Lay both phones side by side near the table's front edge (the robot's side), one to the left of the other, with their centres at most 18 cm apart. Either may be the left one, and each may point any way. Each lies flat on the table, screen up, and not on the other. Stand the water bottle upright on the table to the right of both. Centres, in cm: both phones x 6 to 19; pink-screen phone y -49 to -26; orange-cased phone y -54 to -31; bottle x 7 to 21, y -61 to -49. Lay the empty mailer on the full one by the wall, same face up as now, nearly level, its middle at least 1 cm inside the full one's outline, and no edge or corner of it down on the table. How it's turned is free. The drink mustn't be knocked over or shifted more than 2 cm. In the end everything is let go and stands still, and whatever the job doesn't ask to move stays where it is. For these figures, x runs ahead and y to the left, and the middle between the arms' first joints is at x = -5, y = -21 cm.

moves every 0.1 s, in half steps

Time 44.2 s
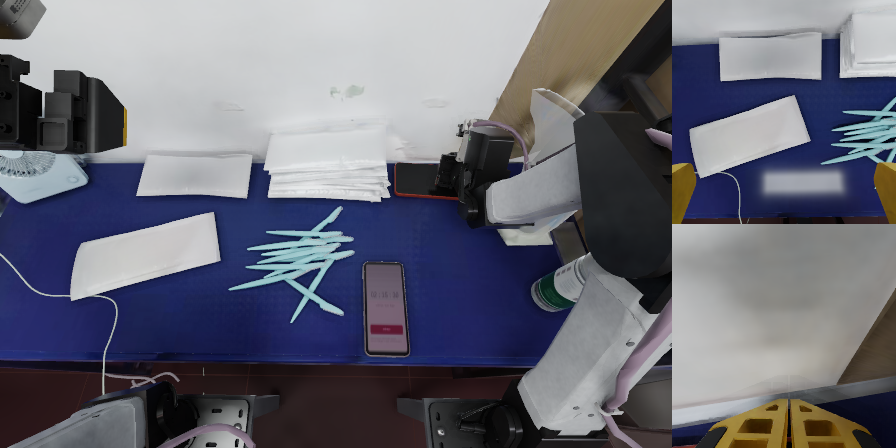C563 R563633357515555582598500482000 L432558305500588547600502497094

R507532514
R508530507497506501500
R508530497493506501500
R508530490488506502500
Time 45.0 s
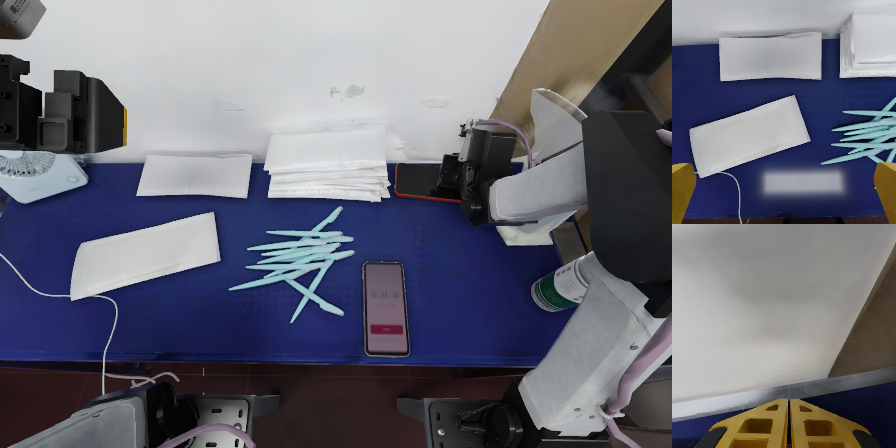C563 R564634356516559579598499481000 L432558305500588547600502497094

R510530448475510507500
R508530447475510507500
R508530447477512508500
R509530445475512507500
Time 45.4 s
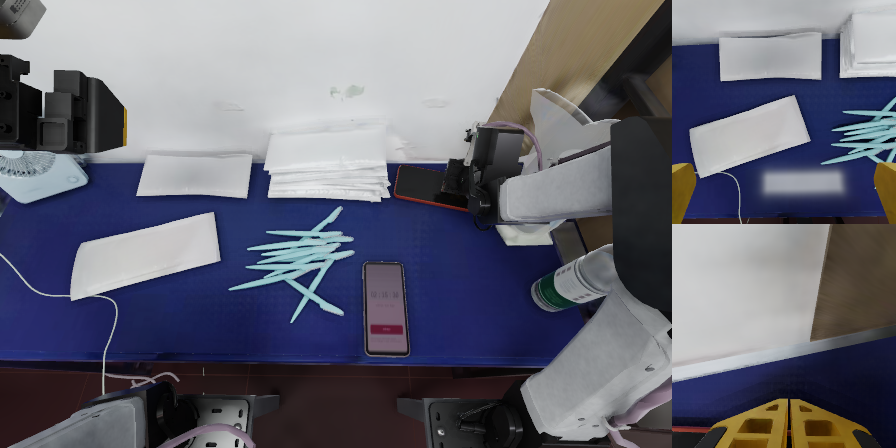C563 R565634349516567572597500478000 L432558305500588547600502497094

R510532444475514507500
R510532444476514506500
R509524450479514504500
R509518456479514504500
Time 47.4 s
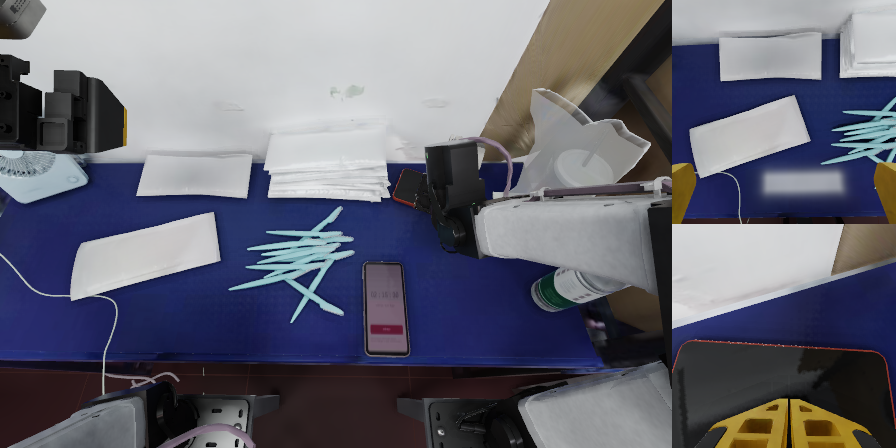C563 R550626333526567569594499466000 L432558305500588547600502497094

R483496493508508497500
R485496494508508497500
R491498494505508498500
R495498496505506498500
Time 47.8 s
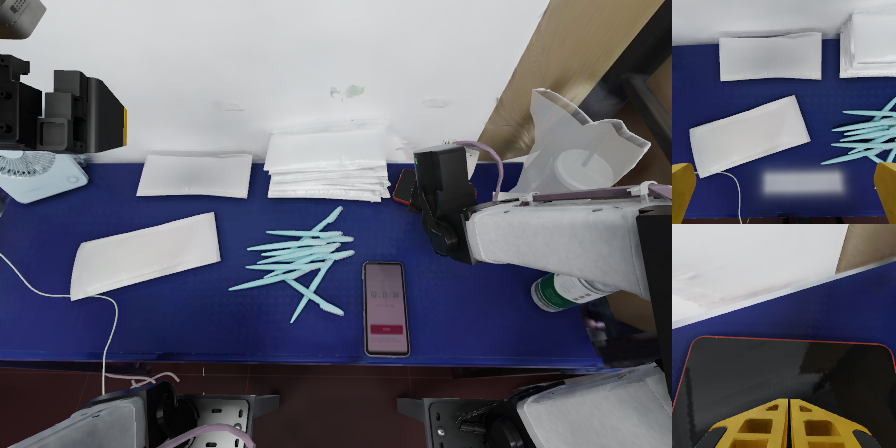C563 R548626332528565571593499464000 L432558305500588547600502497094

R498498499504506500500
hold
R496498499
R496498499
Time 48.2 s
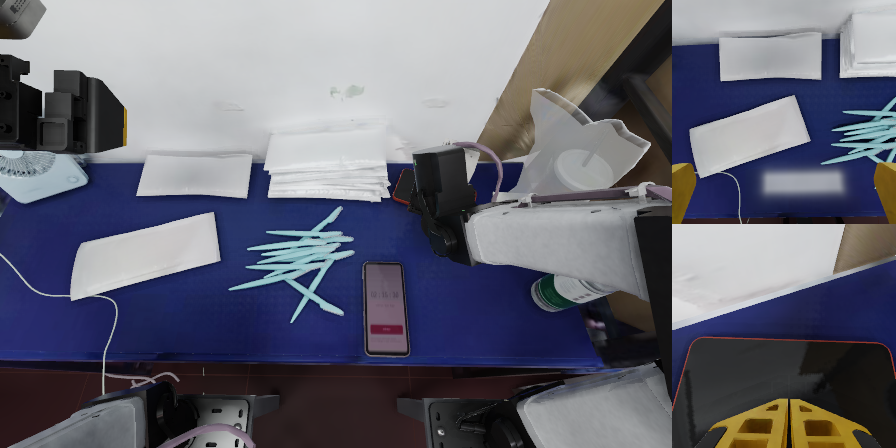C563 R548626332528565571593499463000 L432558305500588547600502497094

hold
hold
hold
hold
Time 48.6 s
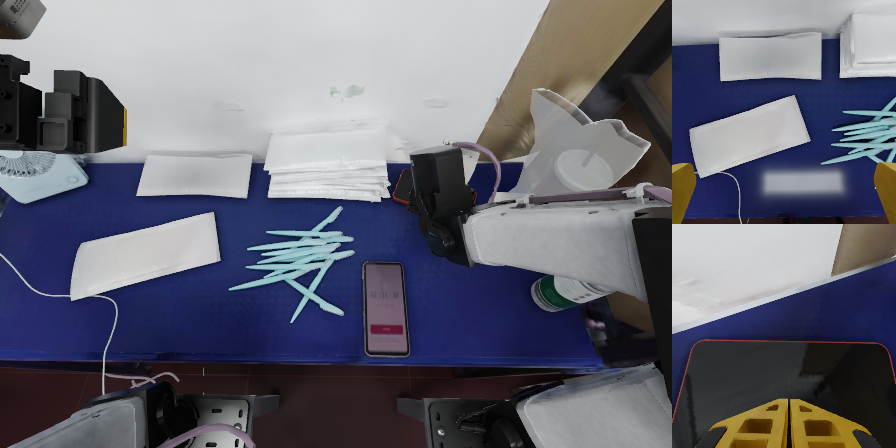C563 R548625332530564571593500462000 L432558305500588547600502497094

hold
R500498500497490497507
R500494500494482493507
R501486498491468490513
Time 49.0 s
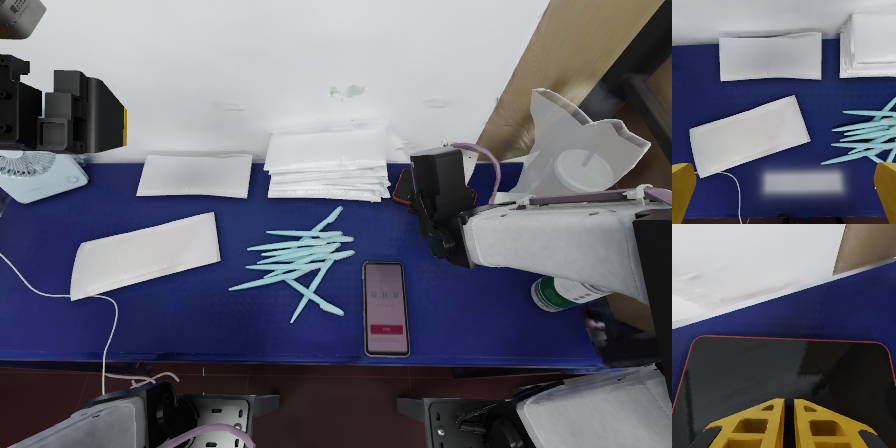C563 R548625332528564572594498465006 L432558305500588547600502497094

R500478500487456488510
R503476499486448486514
R497480497483442484509
R493484495483438484513
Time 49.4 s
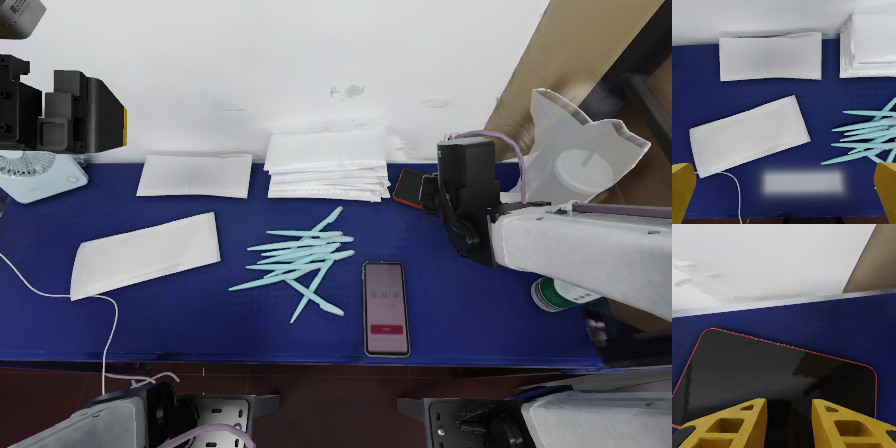C563 R550621331518567572598490485024 L432558305500588547600502497094

R491482496483436484509
R489476500484436485513
R485466505488434487509
R485454516494434489513
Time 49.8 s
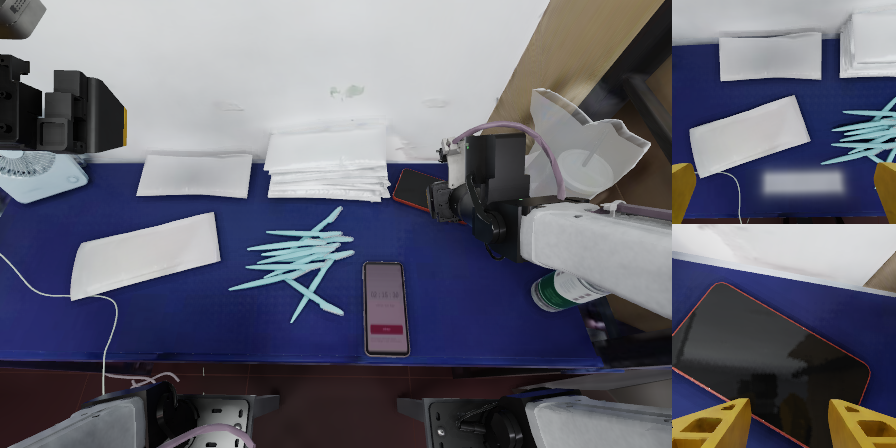C563 R551621328505575566598482513041 L432558305500588547600502497094

R484448517496434490510
R484450517496434490514
R485450516497434490509
R488448514499434491513
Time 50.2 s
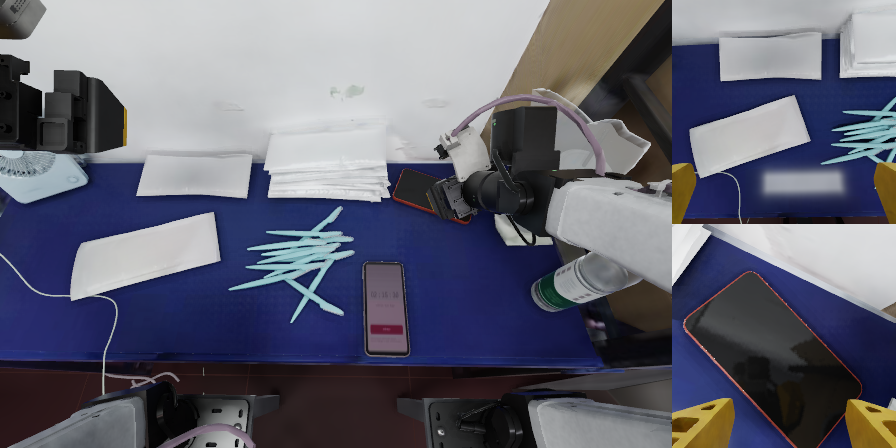C563 R551617328492581558589480540059 L432558305500588547600502497094

R488450513497436492509
R488454513497436492513
R490458515497436492509
R491468512495436491524
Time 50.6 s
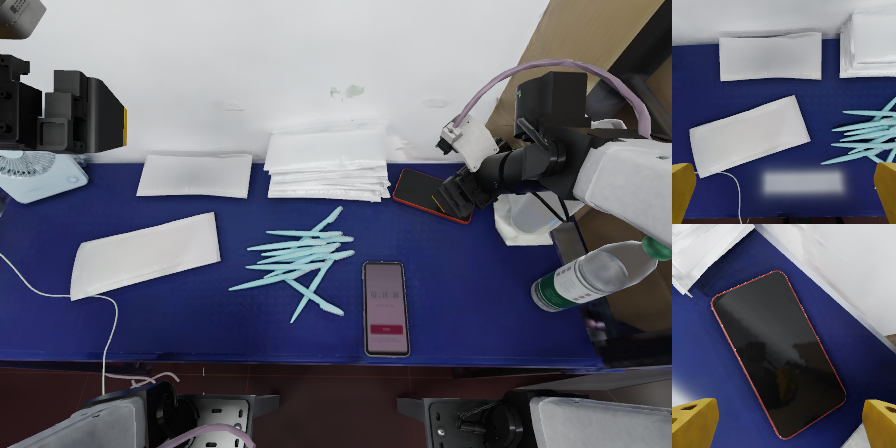C563 R551611328482585549574479564079 L432558305500588547600502497094

R494474510495436491521
R494478515497436492510
R496486516497436492500
R494506519499450497500
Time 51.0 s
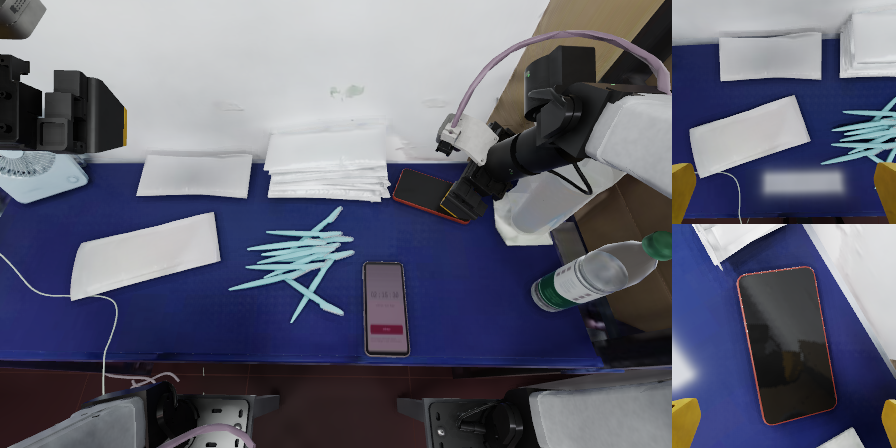C563 R552610328476590537552480583094 L432558305500588547600502497094

R494520519504466501500
R493526517502478505500
R494522515502484505500
R496524509500488506500
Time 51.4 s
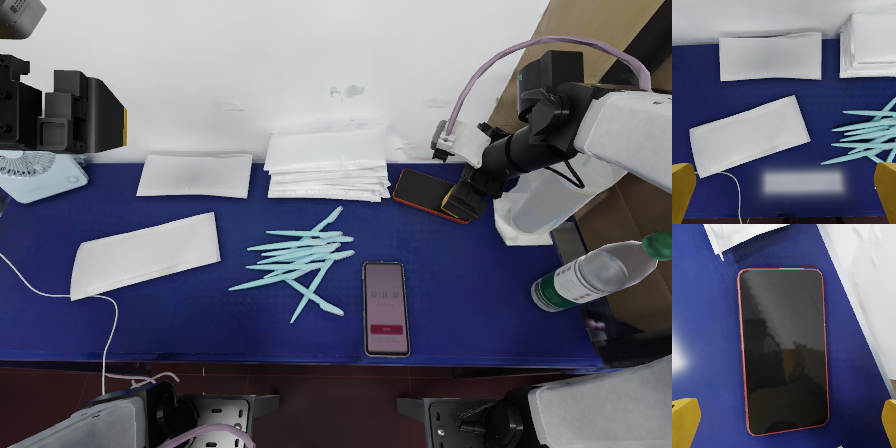C563 R551614330475590535543478588094 L432558305500588547600502497094

R495522507499490508500
R496524505499492508500
R495526502496492509500
R496528500496494509500
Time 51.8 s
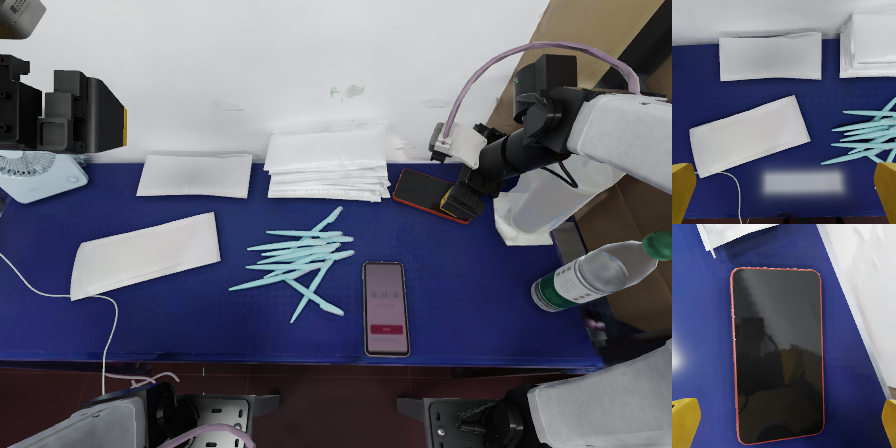C563 R551616331474590535541477588094 L432558305500588547600502497094

R496526499496494509500
R497520497496494509500
R495516496496494509500
R495512496496494509500
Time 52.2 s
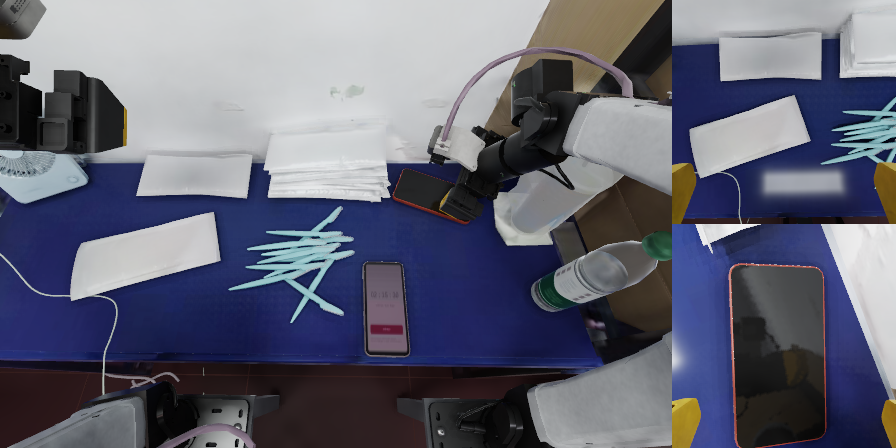C563 R552617332474590535541477589094 L432558305500588547600502497094

R495512496496496509500
R495512496496496509500
R495512496496496509500
R494510498497496507500
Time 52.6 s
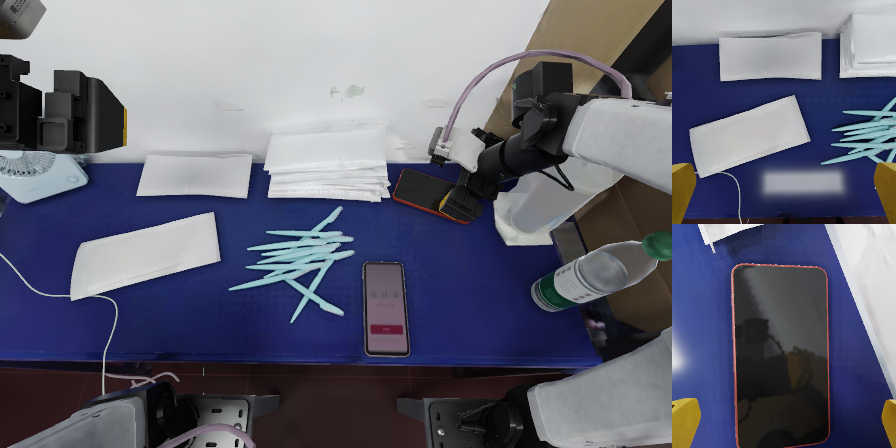C563 R552618332472590534540479589094 L432558305500588547600502497094

R494504498498496506500
R496502499
hold
hold
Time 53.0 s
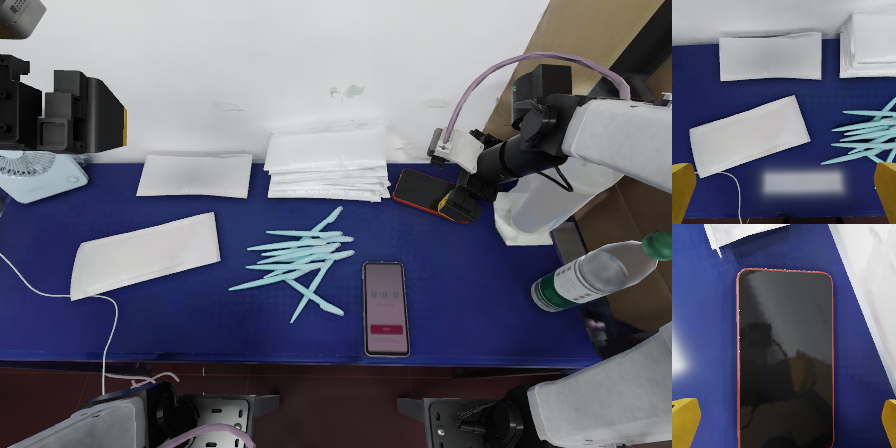C563 R551619331470589533539480590094 L432558305500588547600502497094

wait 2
R502506501
R500516500
R499530502
R499540502
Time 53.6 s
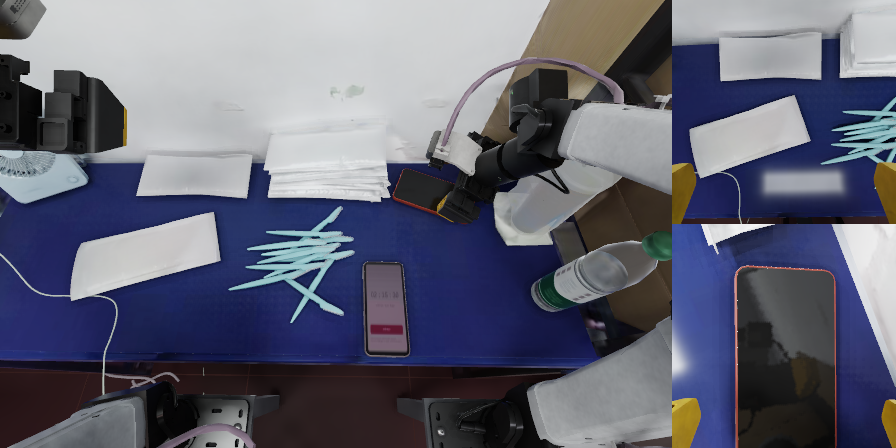C563 R551622332469589533539480590094 L432558305500588547600502497094

R496544500500498500500
R494542500
R490536503
R490534503
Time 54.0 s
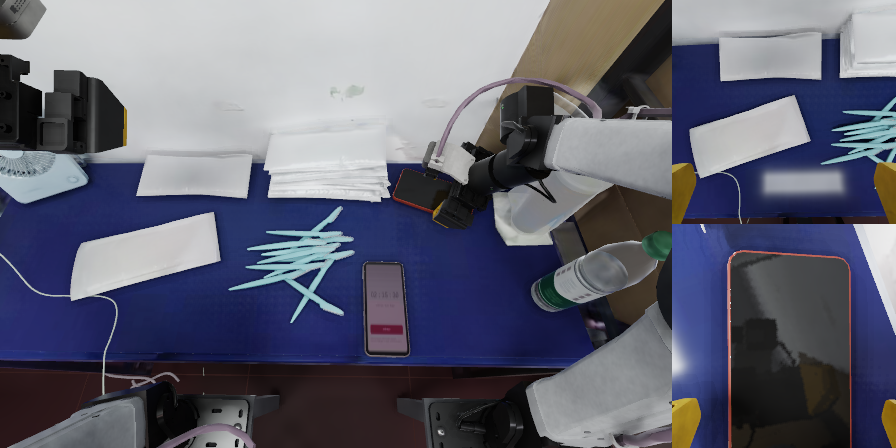C563 R551628332469589533539480590094 L432558305500588547600502497094

R490534503
R488534502
R487524499
R487512499
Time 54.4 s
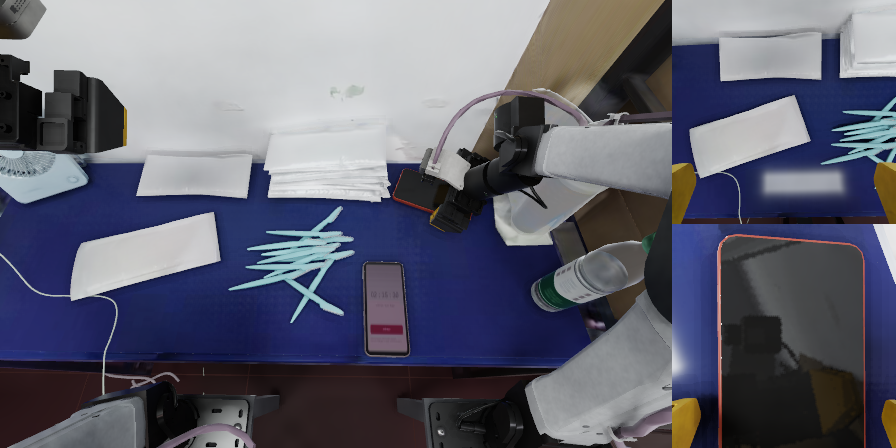C563 R551632333469589533539481590094 L432558305500588547600502497094

R491504507
R496502516
R503504531
R508498549502500501500
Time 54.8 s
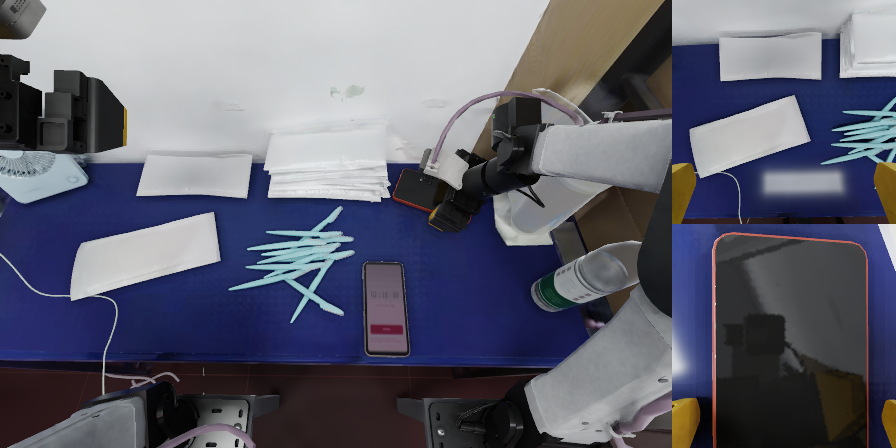C563 R551634334468589532539482590094 L432558305500588547600502497094

R512504550497500501500
R513510544493500501500
R514514536488500502500
R514516529484500502500
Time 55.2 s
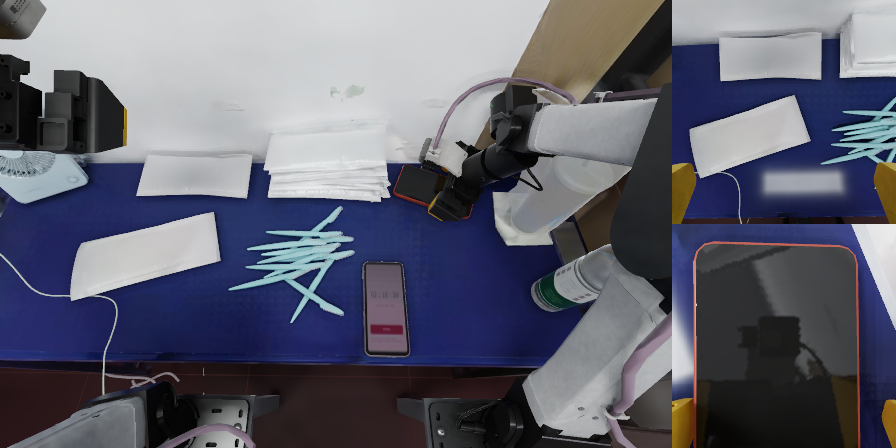C563 R551635339464590524540491591094 L432558305500588547600502497094

R504514506481500503500
R496508488483500504500
R496506483488500502500
R496504488491500501500
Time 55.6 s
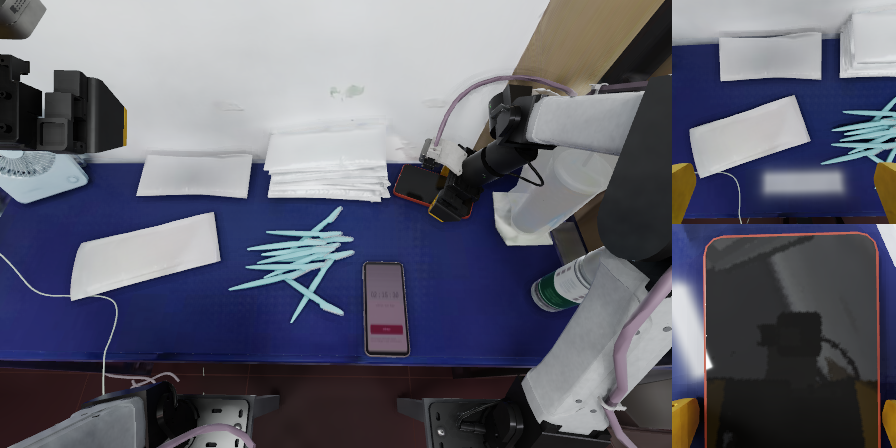C563 R551636337462591517540500592094 L432558305500588547600502497094

R497502497496500500494
R496502499496500500494
R498502499497500501488
R497502501498500499488
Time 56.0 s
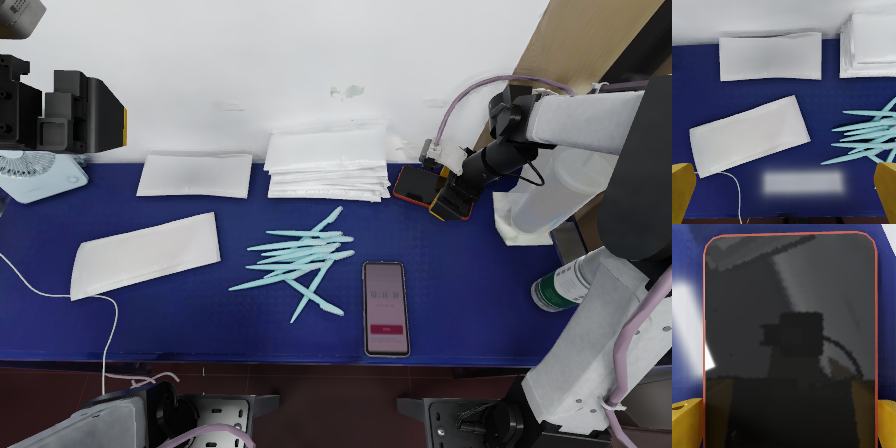C563 R551636337462591516540501592084 L432558305500588547600502497094

R497502501498500499488
R497502501498500499488
R499502502498500499494
R500502500500500500494
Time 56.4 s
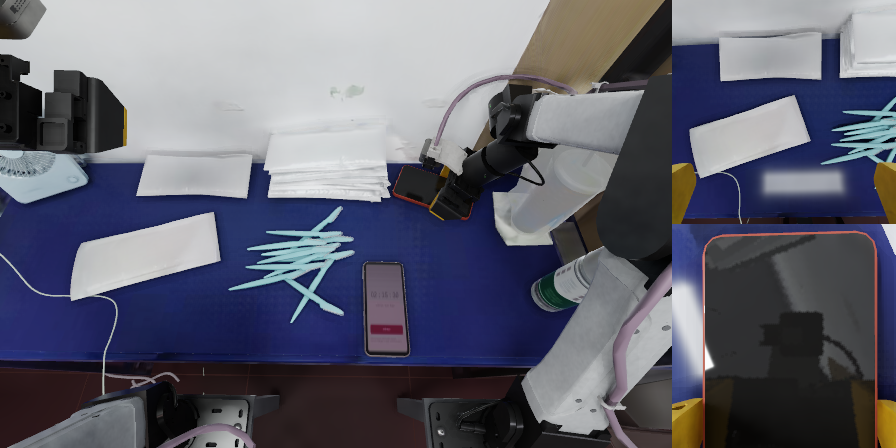C563 R551636337461591515540502592084 L432558305500588547600502497094

R501492498500500500494
R500482496500500500504
R501464492
R502446490
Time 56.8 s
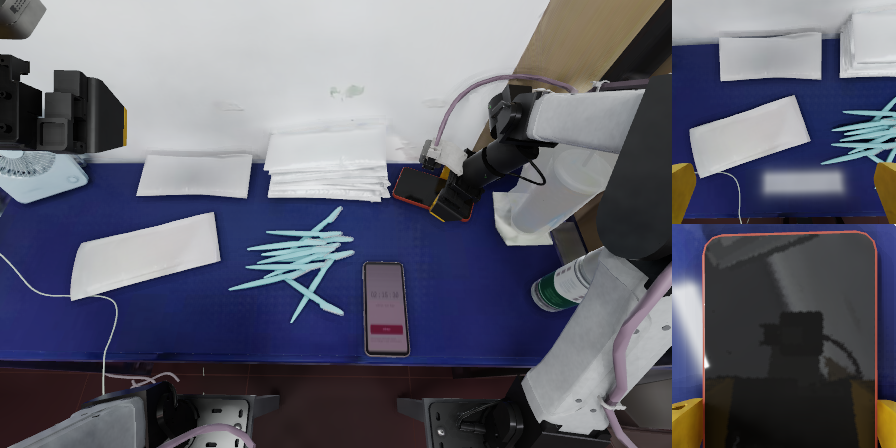C563 R550635336461591513540504592084 L432558305500588547600502497094

R504428491
R505412498510500497500
R507416514517500496500
R509428527523500496500
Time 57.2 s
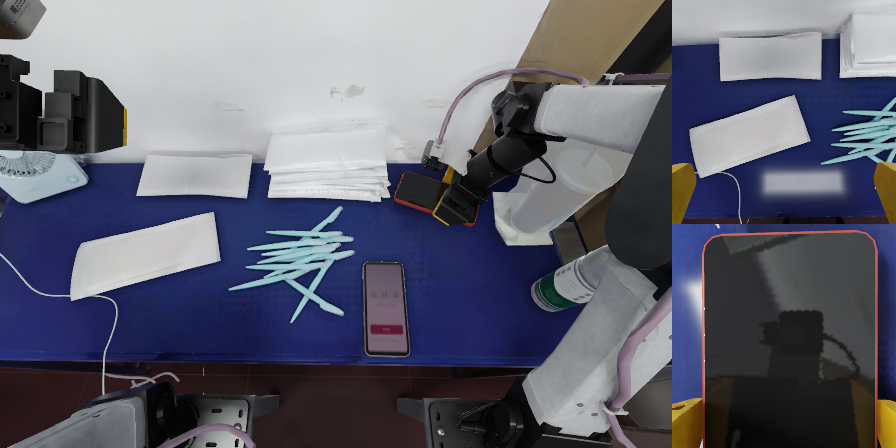C563 R550631331460592506540511591084 L432558305500588547600502497094

R507442526520500497500
R506450522518500499500
R506452522519500497500
R506452522519500497500
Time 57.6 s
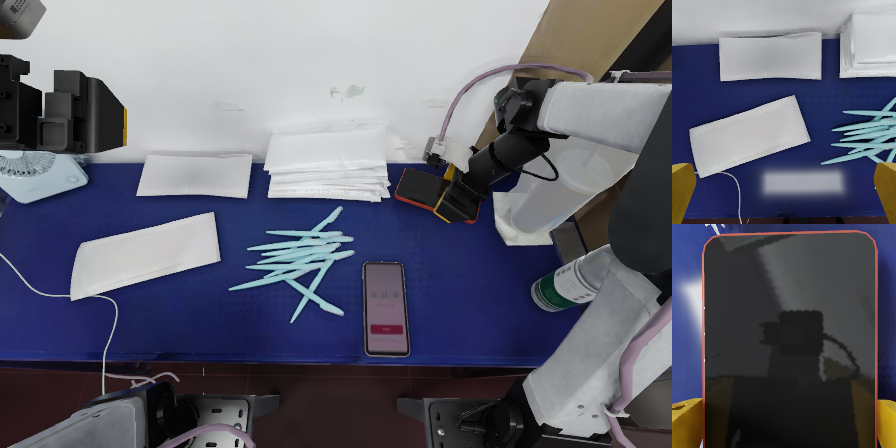C563 R550630331461592508540509591084 L432558305500588547600502497094

R505456519516500498500
R503470514511500500500
R503488508
R499498502
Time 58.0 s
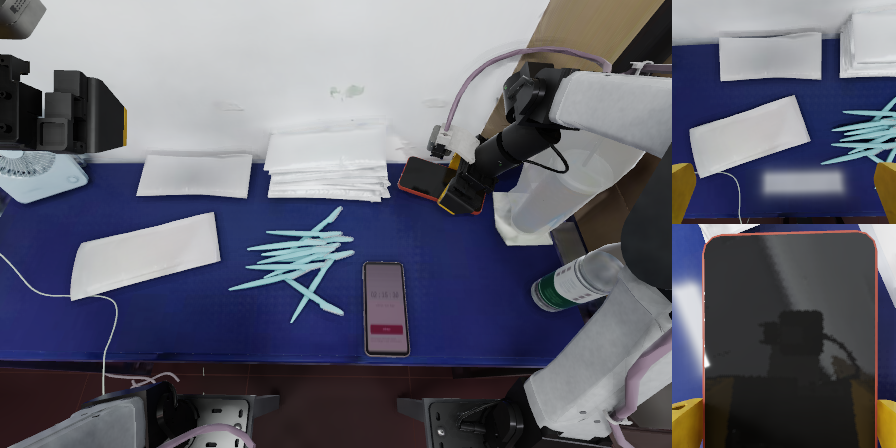C563 R551624334462591514540503592084 L432558305500588547600502497094

hold
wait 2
R498500488500508500500
R496498477500516500500
R496498451497532501500
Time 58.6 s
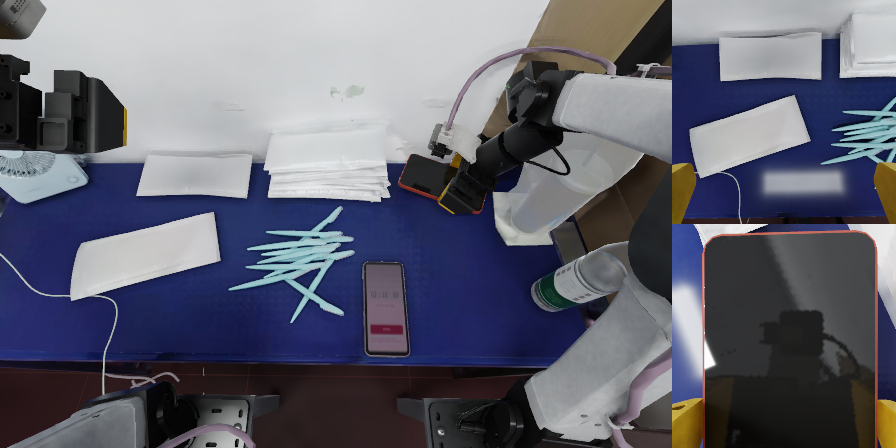C563 R551623333462591518543499590084 L432558305500588547600502497094

R496502429493544501500
R499506422490552503500
R502510421488556502500
R502512421488558502500
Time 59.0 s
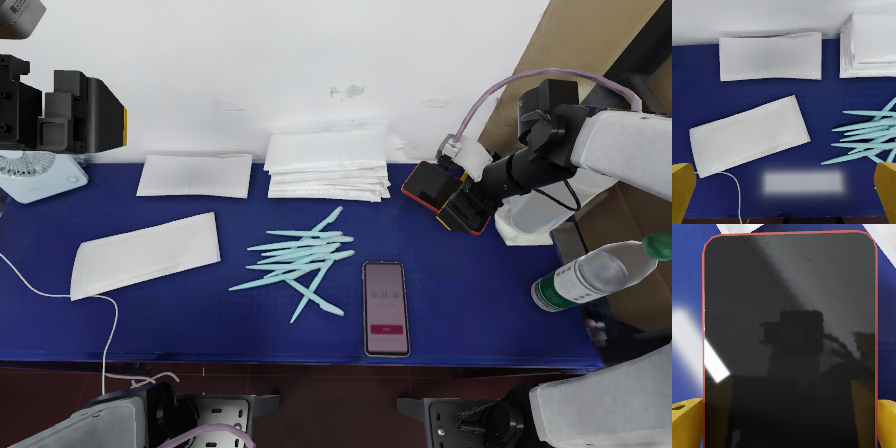C563 R551620323467590528562498578084 L432558305500588547600502497094

R500516420487558501500
R498518419487558501500
R498522419489558500500
R499526416489560500500
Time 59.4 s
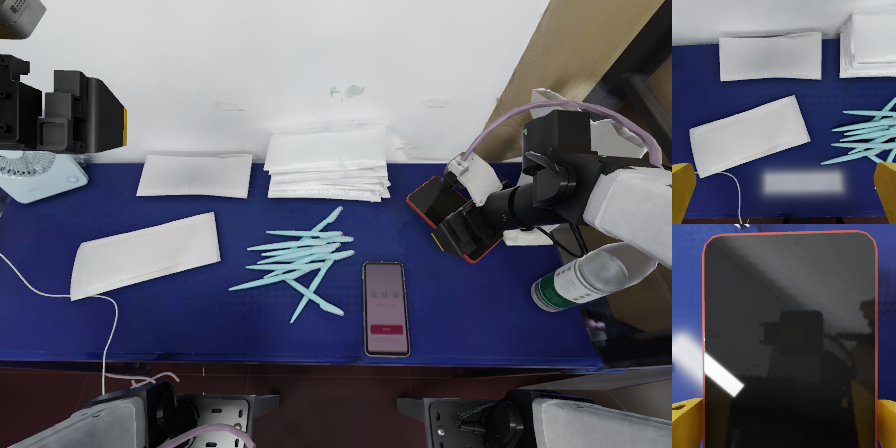C563 R550619311474590535580499560084 L432558305500588547600502497094

R501528416489560500500
R504532415489560500500
R508534417489562500500
R508538415490562498500
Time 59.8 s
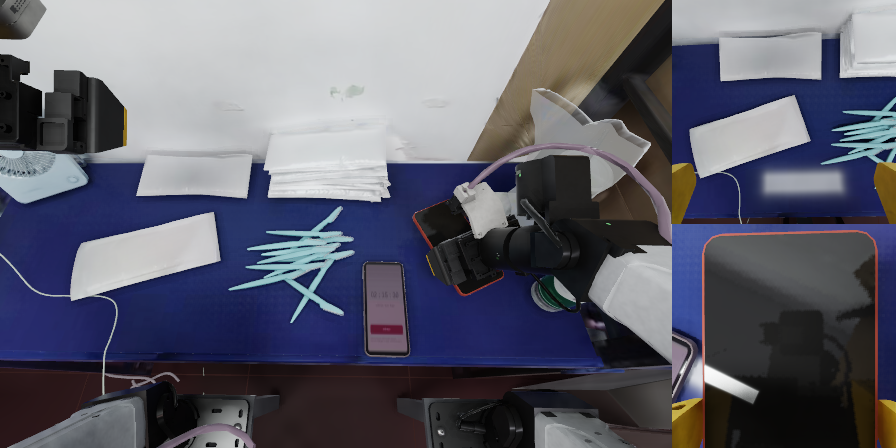C563 R549620299482590540591501540084 L432558305500588547600502497094

R511540414490564498500
R513544413490562498500
R518546419488560497500
R520542435489552496500
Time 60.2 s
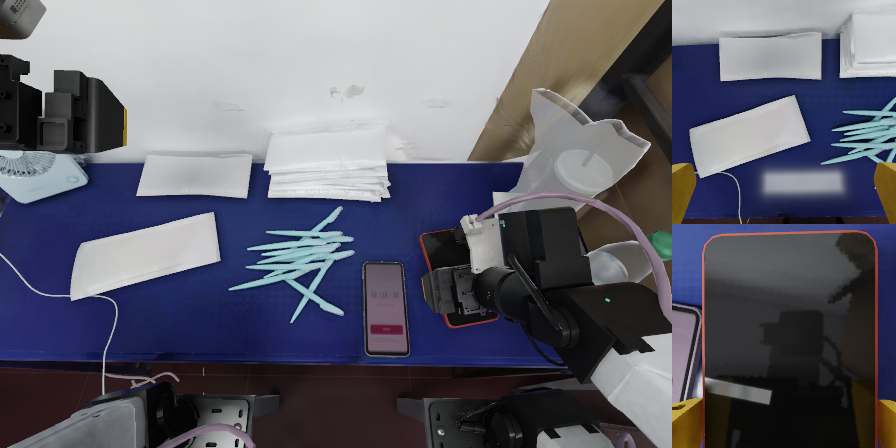C563 R548623286491590542599503515084 L432558305500588547600502497094

R520548454491540494500
R521552470492530493500
R519554475492522493500
R517548479492518493500
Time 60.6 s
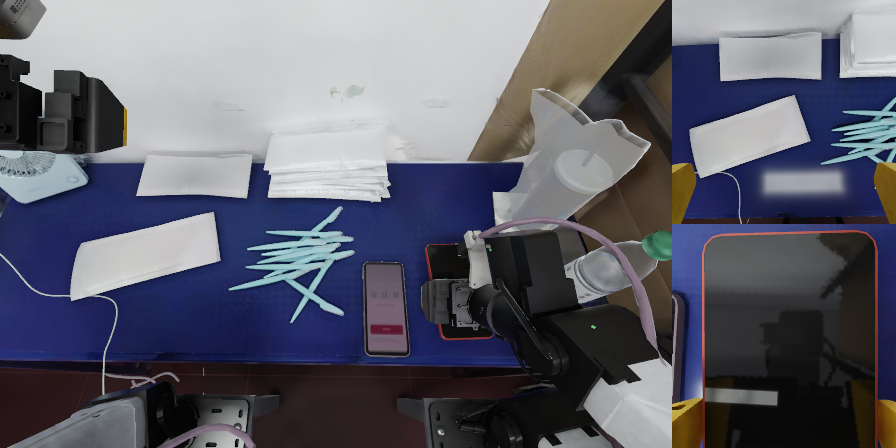C563 R548628282495590542600504504084 L432558305500588547600502497094

R516542481492514493500
R516540483493510491500
R515540484493508491500
R515542484493508491500
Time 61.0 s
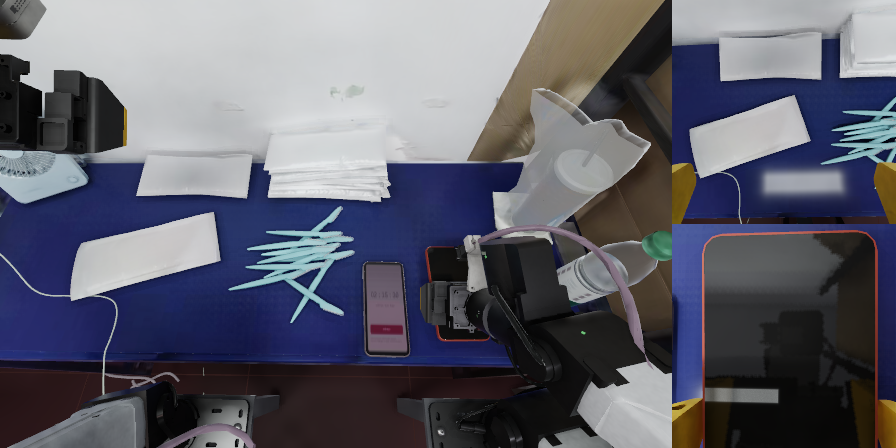C563 R548630282496590544600504500084 L432558305500588547600502497094

R515542484491506490500
R516538483491506490500
R516532483491506490500
R516528483493506491500
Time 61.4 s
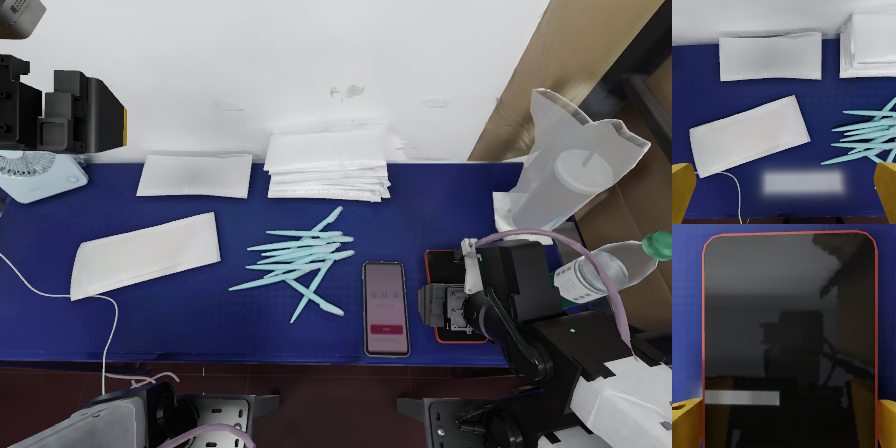C563 R548633282496591542600504500084 L432558305500588547600502497094

R514524486493506491500
R515524484493506491500
R515522484493506491500
R512518487494504493500
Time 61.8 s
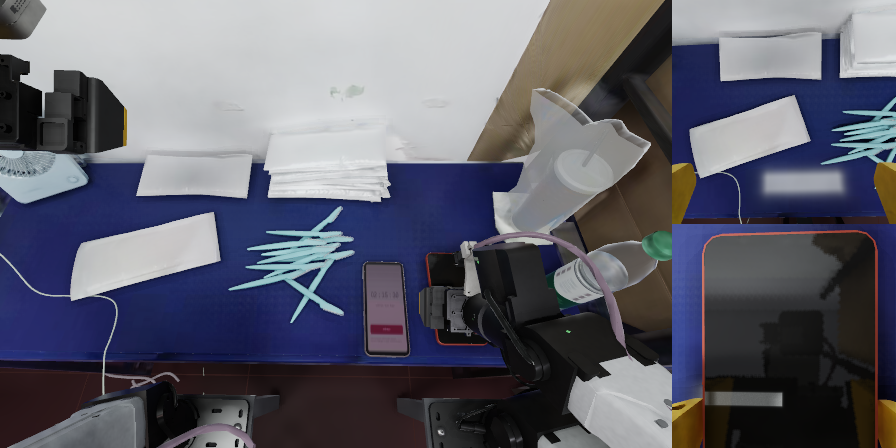C563 R549635280499591541600502499084 L432558305500588547600502497094

R507510492498504495500
R503504497
hold
hold
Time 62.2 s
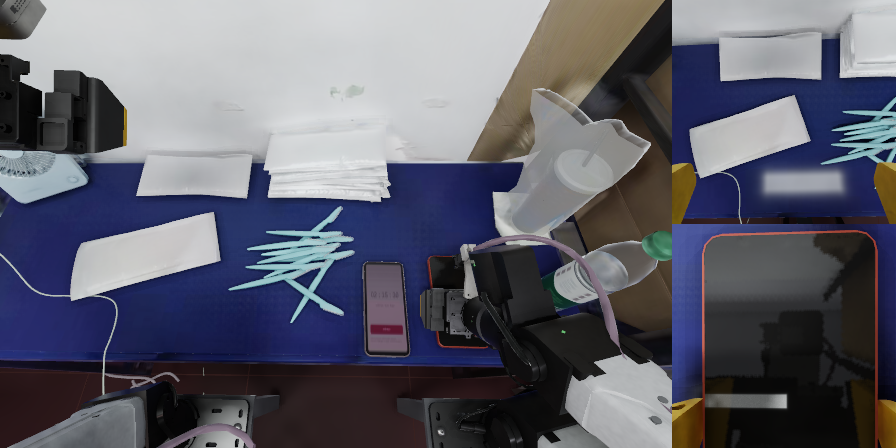C563 R550636280501592540600500497084 L432558305500588547600502497094

R501502498498500499514
R500502500498498499511
R500502500499498502508
hold
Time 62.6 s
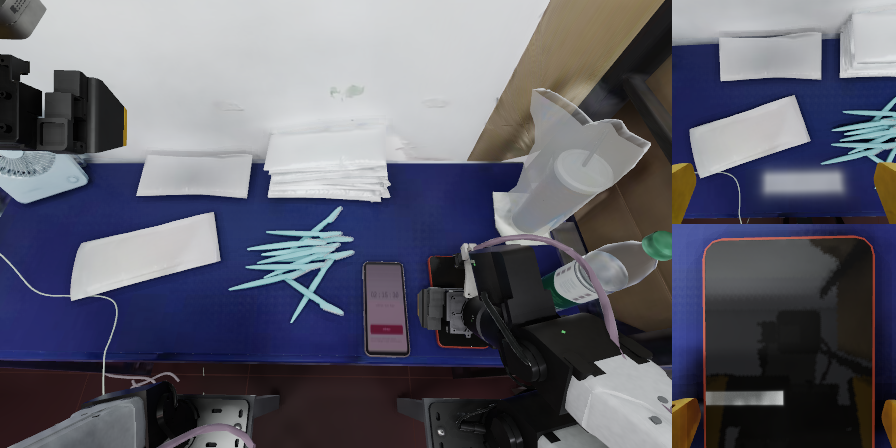C563 R550635280501591541600500497093 L432558305500588547600502497094

hold
R498502495
R498494499
R497486501
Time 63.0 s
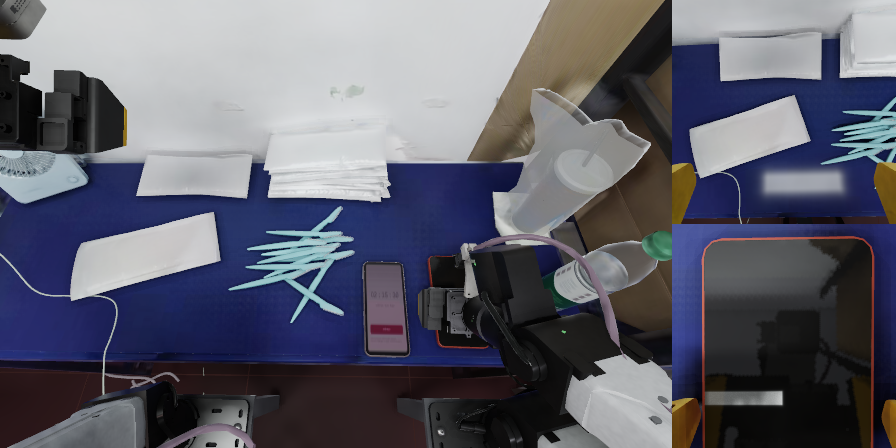C563 R550636280502592540600499497093 L432558305500588547600502497094

R498472506
R496456516
R494424526
R492404525506500502500
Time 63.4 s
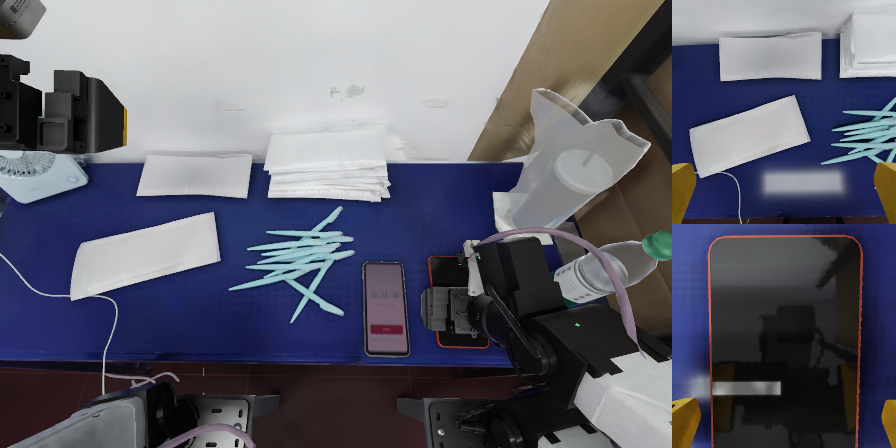C563 R551630279502593536600499498093 L432558305500588547600502497094

R487388533495500502500
R482384540483500504500
R479390548473502504500
R476402544467502506500
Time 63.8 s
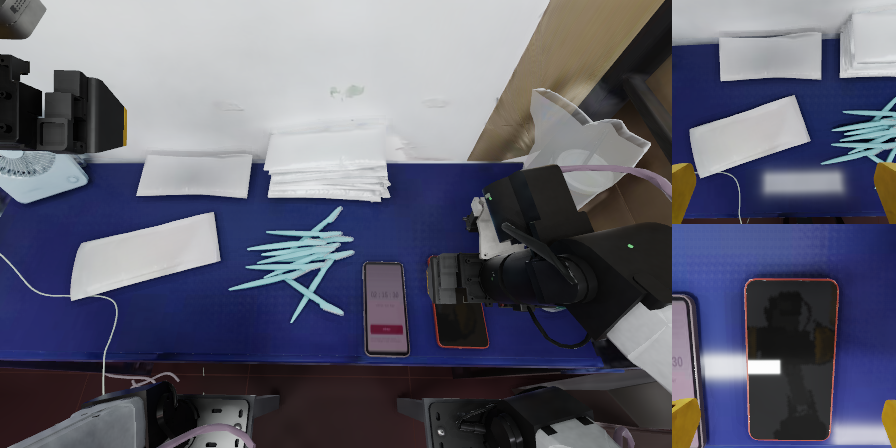C563 R549613283503598522600497499094 L432558305500588547600502497094

R474406543467502506500
R474404543469504507500
R480434535483504506500
R486464524495504507500
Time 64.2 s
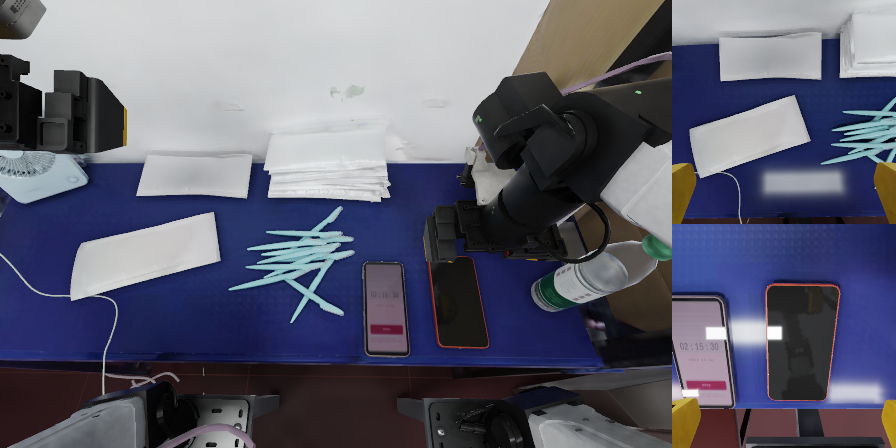C563 R546601290502600505600498500094 L432558305500588547600502497094

R493484506500504506500
R494488504
R496488505
R496488505
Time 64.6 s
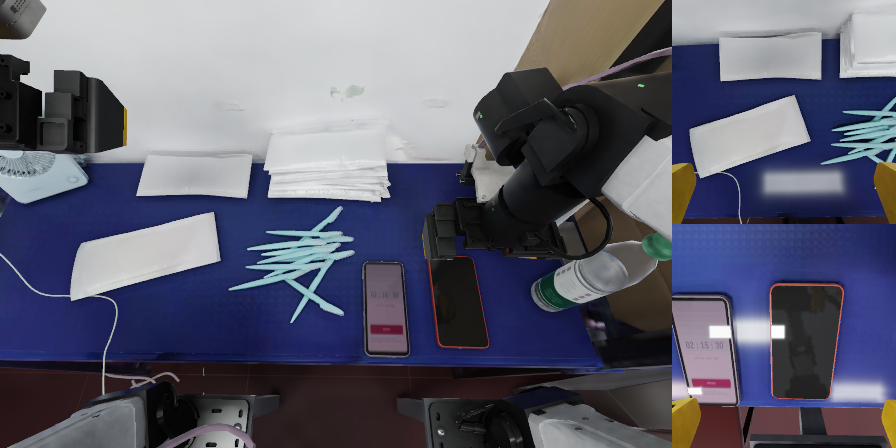C563 R545600290501600505600499499094 L432558305500588547600502497094

R499490504
R499494502
hold
hold
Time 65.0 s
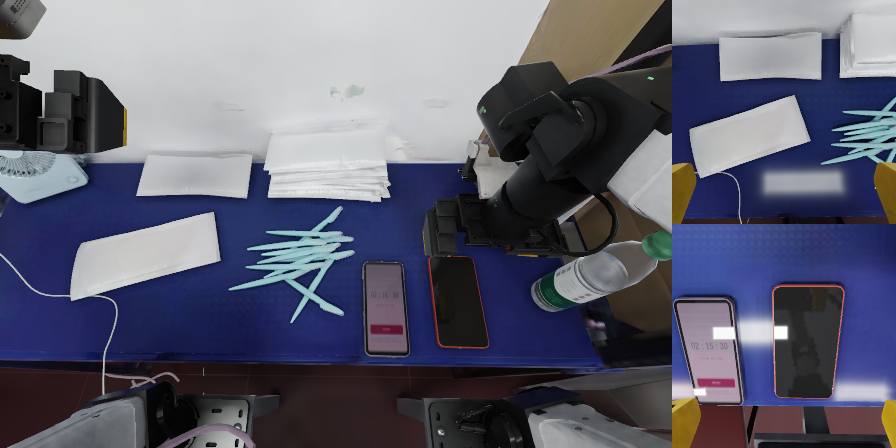C563 R545599290500600505600500498094 L432558305500588547600502497094

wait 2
L498506499499492497500
L496514499499484493500
L493526497498470488500
L491536494497458486500
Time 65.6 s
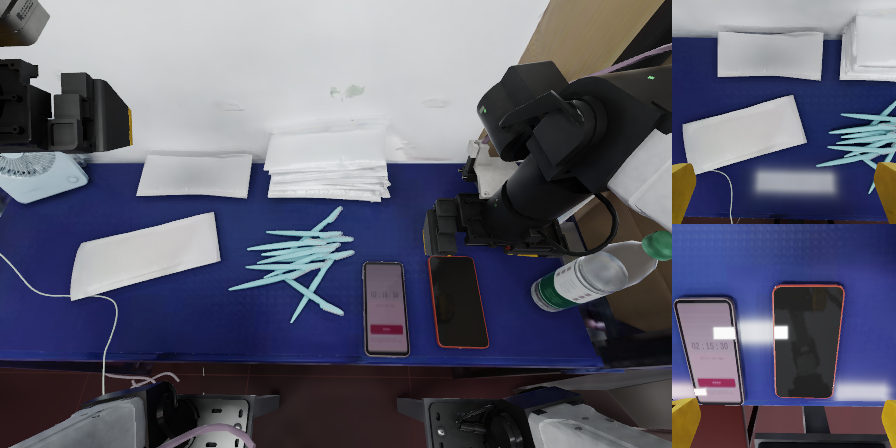C563 R545599290500600505600500498094 L432561305500589546600498504094

L489536489498450484500
L487536488499446482500
L487536488499446482500
L487536490499446482500
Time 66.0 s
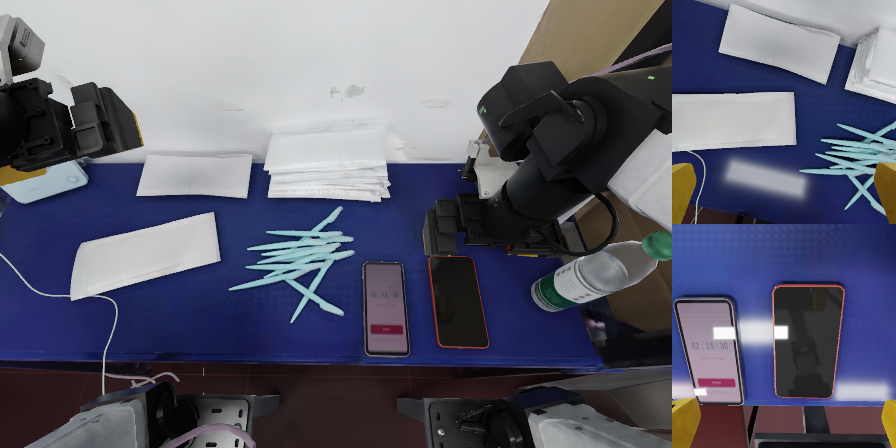C563 R545599290500600505600500498094 L430567304497590544595489528094

L487536490499444482500
L485536490499444482500
L486536488499444482500
L485536490499444482500
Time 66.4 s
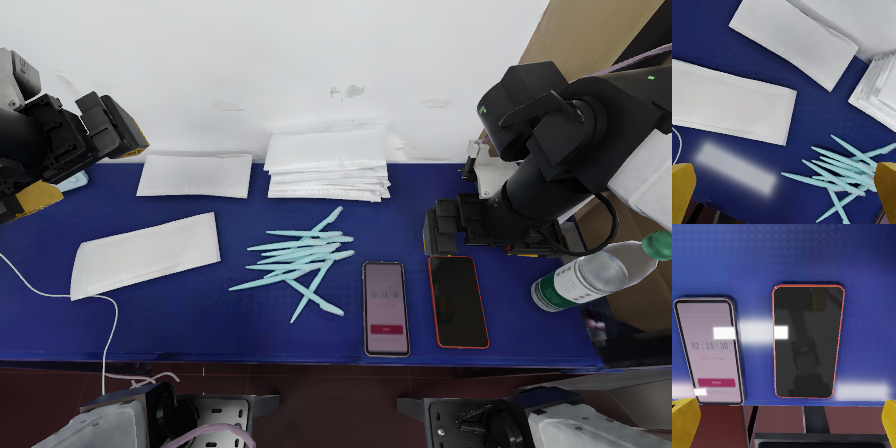C563 R545599290500600505600500498094 L429573304495591542584481551094

L485538490499444482500
L485538490499444482500
L483538489496444483500
L483536489498442484500
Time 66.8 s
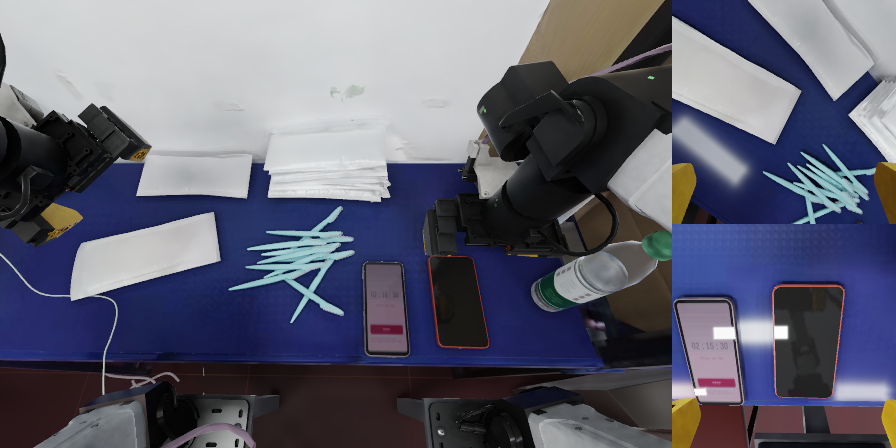C563 R545599290500600505600500498094 L428579303494592538567475570094

L480536490498442484500
L481540488498442484500
L480540490498442484500
L481540488496442483500
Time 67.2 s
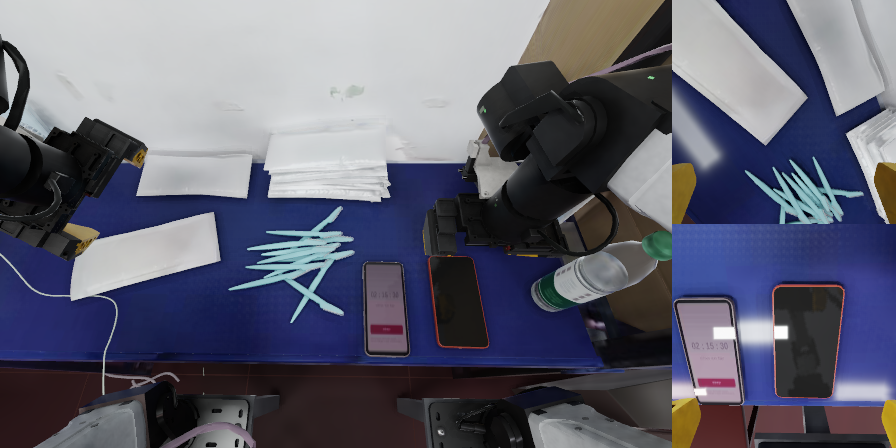C563 R545599290500600505600500498094 L427585302493593535544472585094

L481540488496442483500
L480544490496442483500
L480550490496442483500
L480554490494442483500
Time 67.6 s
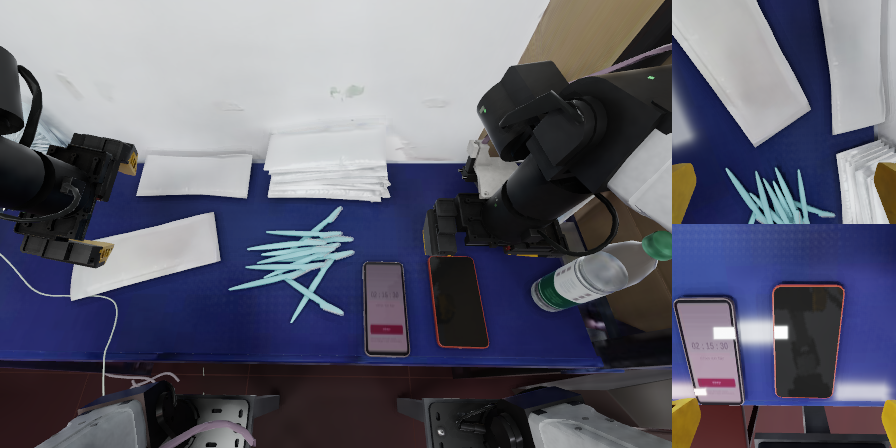C563 R545599290500600505600500498094 L425590302492594533521469593094

L480558490492444482500
L480562490492444482500
L478576491495444481500
L478582491495448481500
